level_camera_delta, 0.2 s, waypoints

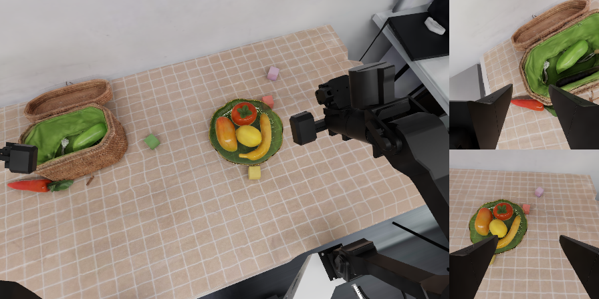R 214 501 296, -22 76 61, 94 -1 35, 85. L -529 538 221, -27 80 53, 94 33 -2, 48. Camera 756, 0 93 38, 100 0 0

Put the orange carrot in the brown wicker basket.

R500500500501501500501 L484514485508466472496
